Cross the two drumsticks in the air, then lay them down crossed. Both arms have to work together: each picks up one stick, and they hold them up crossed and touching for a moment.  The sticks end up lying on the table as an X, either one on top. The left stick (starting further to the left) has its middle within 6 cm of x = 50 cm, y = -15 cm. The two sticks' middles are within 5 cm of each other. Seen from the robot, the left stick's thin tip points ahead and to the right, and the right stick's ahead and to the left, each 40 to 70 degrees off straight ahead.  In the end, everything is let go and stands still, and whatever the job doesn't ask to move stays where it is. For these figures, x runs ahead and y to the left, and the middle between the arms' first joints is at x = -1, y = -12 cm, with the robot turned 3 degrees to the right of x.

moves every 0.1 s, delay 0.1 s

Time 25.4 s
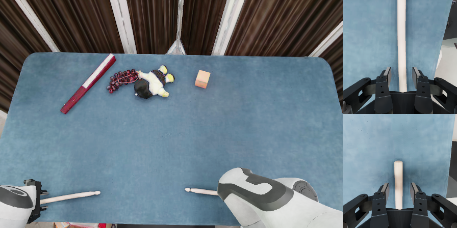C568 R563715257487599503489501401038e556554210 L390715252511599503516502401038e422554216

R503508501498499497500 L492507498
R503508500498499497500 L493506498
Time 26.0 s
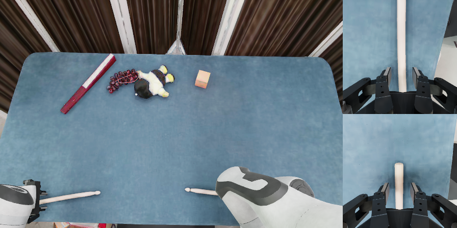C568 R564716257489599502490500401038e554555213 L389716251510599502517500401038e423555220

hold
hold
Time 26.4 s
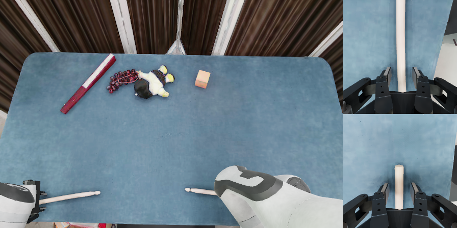C568 R564717257490600501490500401038e554556215 L388717251510600501517499401038e423556222

R499497500 L502498501
R499497500 L502498501
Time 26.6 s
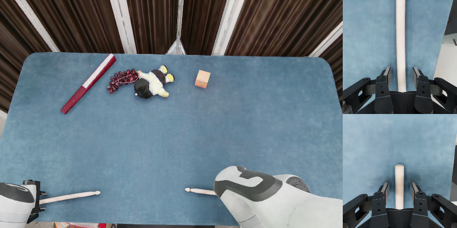C568 R564717257490600500490499401038e554556215 L388717251510600501517499401038e423556222

R500498499 L502498501
R500498499 L502498501
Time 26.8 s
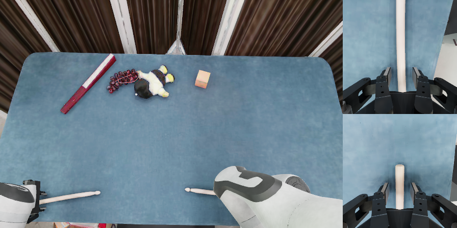C568 R564717257490600500490499401038e554556215 L388717251510600501517499401038e423556222

R500498499 L502498501
R500498499 L502498501
R500498499501500501462 L502498501501500499463
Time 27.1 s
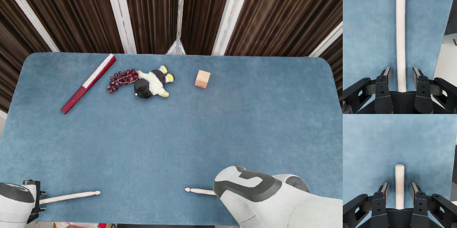C568 R564717257490600500490499401038e554556215 L388717251510600501517499401038e423556222

R500498499501500501462 L502498501501500499463
R500498499501500501463 L502498501501500499464
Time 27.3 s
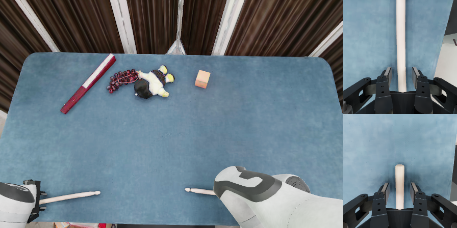C568 R564717257490600500490499401022e554556215 L388717251510600501517499401021e423556221

R500498499501500501478 L502499500501500499480
R500498499500500501486 L502500499500500499486
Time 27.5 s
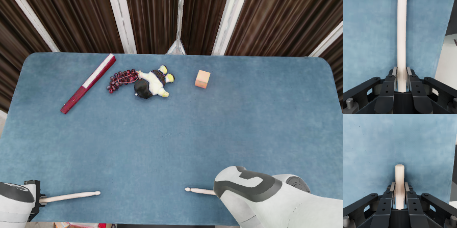C568 R564717257490600501489500401014e554556215 L388717252510600502517500401015e423556221

R500498499500500501486 L502500498500500499486
R499498499500500501486 L502500498500500499486
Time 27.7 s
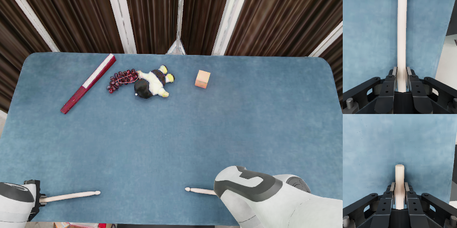C568 R564717257490600501489500401014e554556215 L388717252510599502517500401015e423556221

R500498499 L501500498
hold
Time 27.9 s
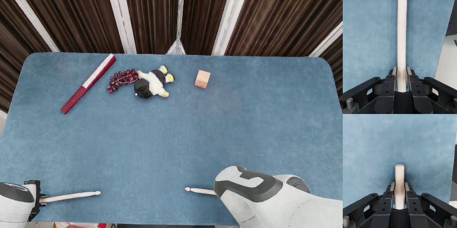C568 R564717257490600501489500401014e554555214 L388717252510599502517500401015e423556221

hold
hold
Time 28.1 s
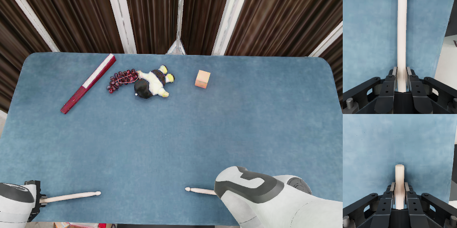C568 R564717257490599501488500401014e554555214 L389717251511599502517500401015e423556221

R499493499498499501490 L500490500
R498485499497499501490 L500480500499500500490
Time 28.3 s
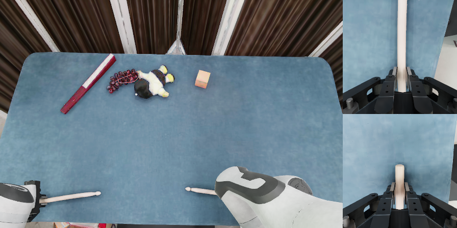C568 R565717257490599501490500400014e555555213 L388717251510599501516500401015e423555219

R498470500497501501490 L502461501498499499490
R496457500497503501490 L507444504499497498490e495487379
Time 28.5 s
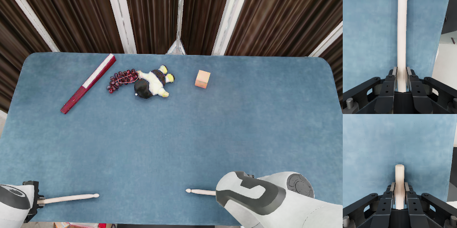C568 R564714257490599497492496400014e558553207 L388714251511599498514497401015e421554212

R492447505500505501490e515488408 L518430509500495498490e508493366
R491441510503507500490e506493404 L522419512500493499490e521500361
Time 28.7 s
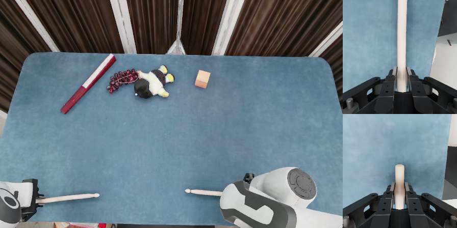C568 R564709257490599495492494401014e560552199 L391710252514599496513494401015e420552202

R492455509505506500490 L515431510501493502490e524504388
R488466508504506499490 L517443512503492504490
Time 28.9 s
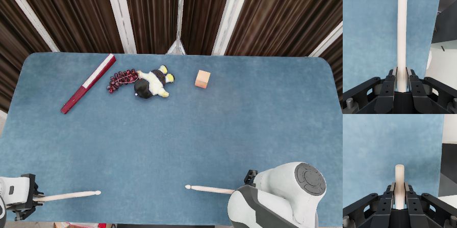C568 R563699261488599499488498401014e561551185 L394695255516599498517495402015e423553181

R487477507502507499490 L522460512502492504490
R486481508501508498490 L528472511499492504490
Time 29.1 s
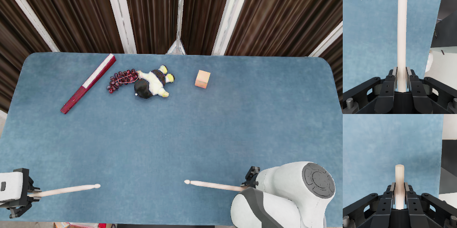C568 R561696261488599501487499401014e561551180 L397689257516599501519498402015e425554173

R486482514500509498490 L531478513498492504490
R485482518500510498490 L534479516498491504490
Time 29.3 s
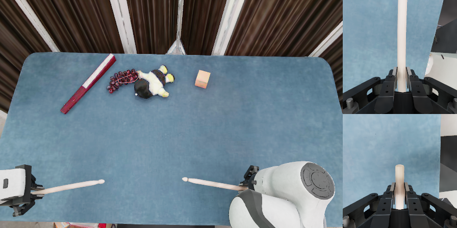C568 R559693262489599502483500401014e561552177 L401686258515599501521497402015e427555168

R484482522499510498490 L537479519499490503490
R483483525499510499490 L540481521501489502490
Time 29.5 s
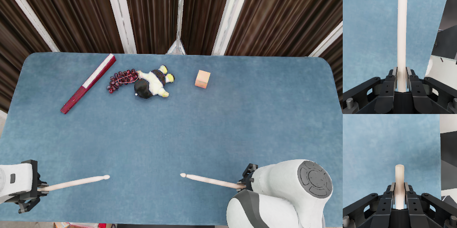C568 R557691264489599503479501402014e560552175 L407683261514599501524497403015e428556165

R481485526499511499490 L542483522502488501490
R479487527499511500490 L542486522502488501490
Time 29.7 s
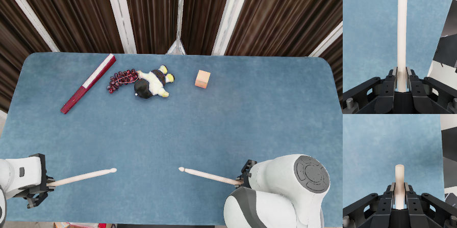C568 R555688268491599504474501404014e559552175 L414679265514599503529499404015e428557163

R477491527499511500490 L543489522501488501490
R475494527498511501490 L543492523500488501490
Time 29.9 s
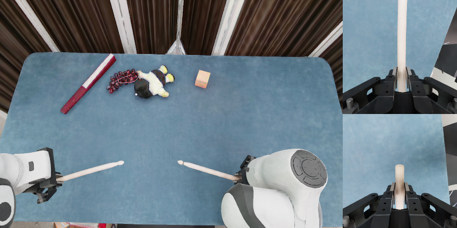C568 R554686270491599505471502404014e559552175 L419678267514599504532499405015e428557162

R473497527498511501490 L543494525500488501490
R471501528497512501490 L542496527500488501490
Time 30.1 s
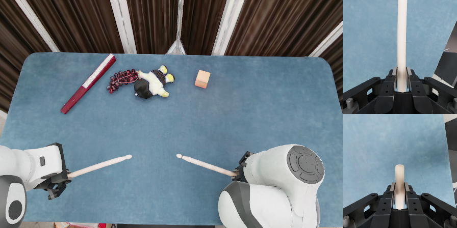C568 R551684273492599507465504406014e558552175 L428676270515599506537500407015e427557163

R470505530496512502490 L542498529500488501490
R469508530496512502490 L541500530499488501490
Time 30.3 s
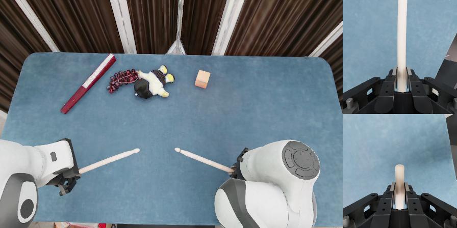C568 R549683275493599507462504408014e557551177 L433675272515599508541501409015e426557163

R468510531496511502490 L542504531498489501490
R468511532496511502490 L543506533498489501490
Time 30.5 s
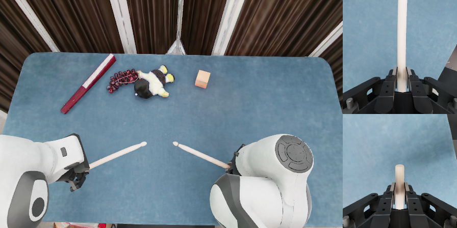C568 R547683278493600507457503410014e557551180 L439674275516598509544501410015e426556166

R467511532497511502490 L544508534498489501490
R467511532497511502490 L545509534497489501490
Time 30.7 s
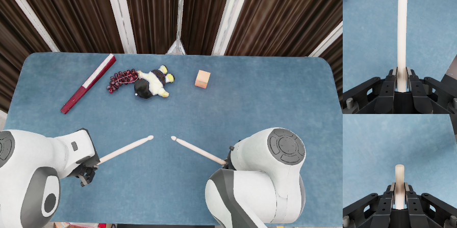C568 R544682281493600507453503412014e556551183 L445674279516598511548502412015e426555170

R467511533497511502490 L546509534497489501490
R467512533498511502490 L546509534497489500490
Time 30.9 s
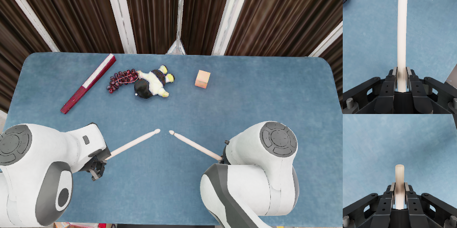C568 R541682285494600507448502414014e555551187 L452674283516598511552501415015e428553176

R467512533498511502490 L548509534498489500490
R468512533498510502490 L549510534498489500490
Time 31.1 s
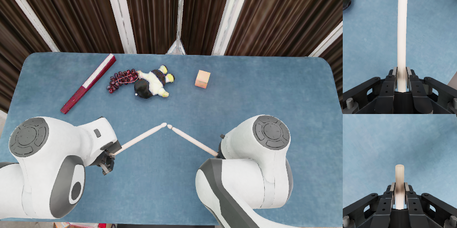C568 R539682288494600507445502416014e555551190 L457673286516598511555501416015e429552180

R468512533498510502490 L550510533498490500490
R468513533498509501490 L551511533498490500490
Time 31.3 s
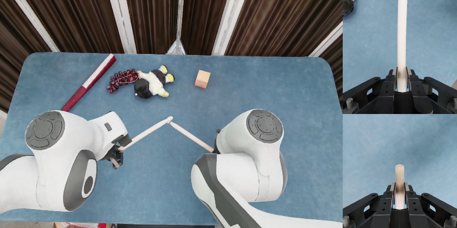C568 R535682292493600507441502420014e554551194 L464673290515598512559501419015e431551185

R468513533498509501490 L552511533498491500490
R468513532498508501490 L553512533498491500490
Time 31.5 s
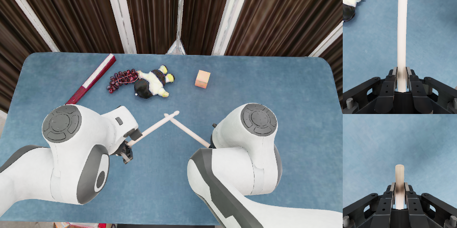C568 R533682294493600507438501421014e554551196 L469673293515598513561501421015e433551189

R468514531498506501490 L551515532498492500490
R470514529498505501490 L547517530499493500490
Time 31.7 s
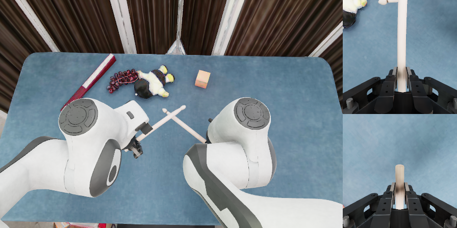C568 R531682297493599507436501423014e553552199 L475673296515598513563501423015e435551194

R473514526498504500490 L541519526499495500490
R476513521498503500490 L532518521499496501490
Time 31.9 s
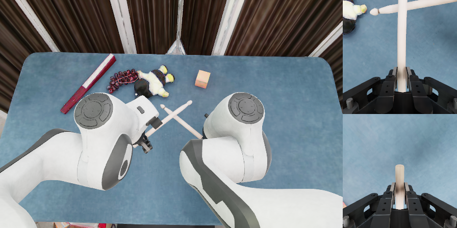C568 R529682300493599508435501424014e553552202 L481674299516598514565500424015e437551198

R478513517498502500490 L526520518498497501490
R480513514 L521521515499497501490
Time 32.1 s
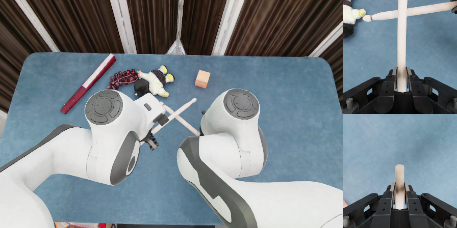C568 R527682302494599508434502425014e553553204 L484676301516598513565500424015e438551203

R482512512 L518520513499497501490
R483512511 L515521510
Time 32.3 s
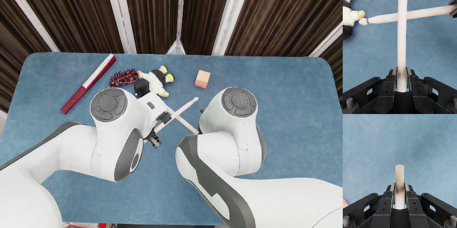C568 R527682303494599508434502425014e552553205 L485677302516598513566499425015e439552205

R484512509 L513521508
R484512508 L512520508
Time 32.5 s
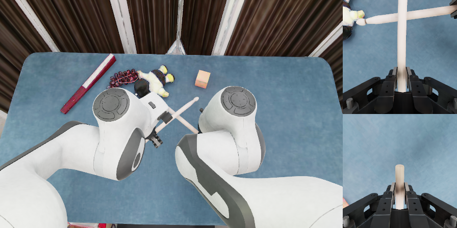C568 R527682303494599508434502425014e552553205 L485678303516598513566499425014e439552206

R484512508 L512520507
R484512508 L512520507
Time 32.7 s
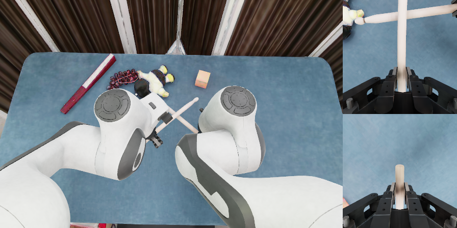C568 R526682304494599508434502425014e552553206 L485680303516598513566499425014e440552207

R486512507 L512520506
R491512504 L512518506
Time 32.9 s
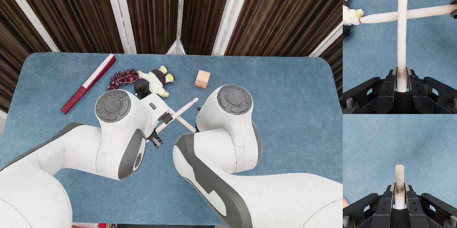C568 R523684305493600507434501425014e552554208 L485681303516598513566499425014e440552208

R497509502 L512516506
R501505500 L511513506
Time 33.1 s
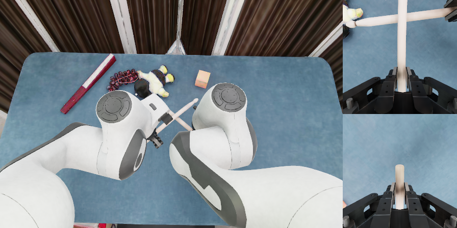C568 R522685305493600506434500425014e551554210 L486682303516598513566499425014e440552209

R502500499 L511512506
R503497499 L511511506
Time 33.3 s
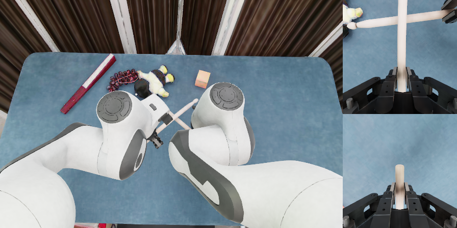C568 R522686305493600505434499425014e551554211 L486682303516598513566499425014e440552209

R503496499 L511511506
R503496498 L510511505
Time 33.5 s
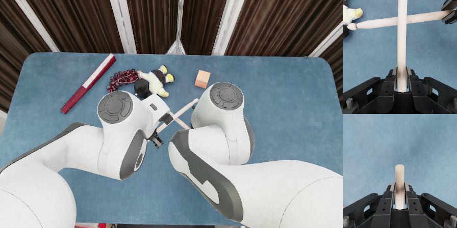C568 R522686305493600505434499425014e551555211 L486682304515598513566500425014e441553210

R503496498 L508510503
R503496498 L504507502
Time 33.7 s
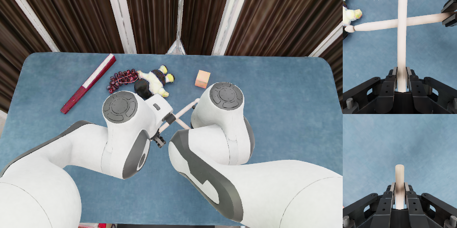C568 R522686305493600505434499425014e551555211 L488684304515598513567500425014e441553212

R503496498 L501502501
R502496498
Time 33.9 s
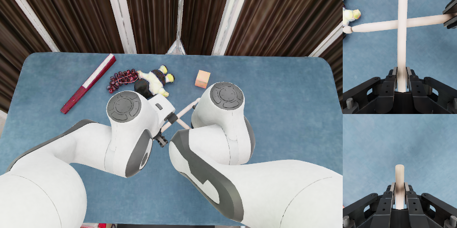C568 R523686306493600505433500426014e551555211 L489685305515598513567500426014e442554214

R501496498 L497499498
R501497497 L497499497
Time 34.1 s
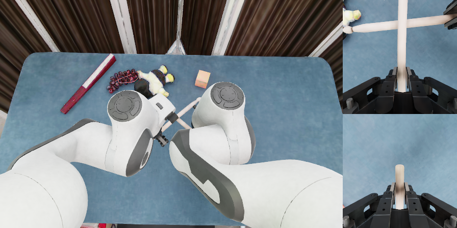C568 R523686306493600506433500426014e551555211 L489685305515598513567500426014e442554214

R501497497 L497500497
R501497497 L497500497
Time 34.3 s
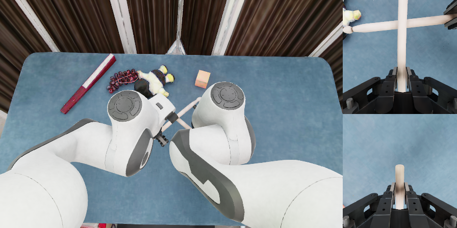C568 R523686305493600506433500426014e551554211 L489685305515598513567500426014e442554214

R500498498 L497500497
R500498498 L497500497
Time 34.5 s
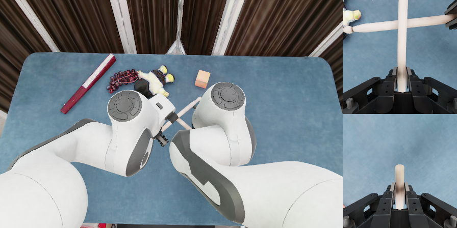C568 R523685305493600506433500426014e552554210 L489685305515598513567500426014e442554214

L497500497
L497500497
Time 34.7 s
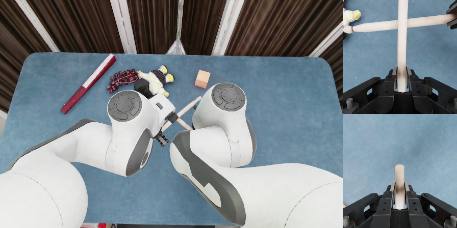C568 R523685305494600506433500426014e552554210 L489685305515598513567500426014e442554214

L497500497
L497499498
